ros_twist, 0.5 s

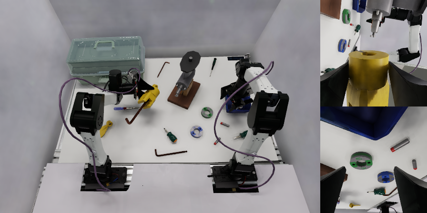R 335 -310 96, -3 -2 -100, -94 -35 3, 81. L 374 82 155, 17 -97 -15, 16 -13 98, 63. Camera -167 25 946, 50 2 -87, -1 -100 -2

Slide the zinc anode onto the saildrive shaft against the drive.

right_twist: {linear: {x: -0.079, y: 0.119, z: 0.000}, angular: {x: 0.16, y: 0.08, z: 0.42}}
right_gripper: {position: 0.081}
left_twist: {linear: {x: 0.000, y: 0.000, z: 0.000}, angular: {x: 0.00, y: 0.00, z: 0.00}}
left_gripper: {position: 0.021}
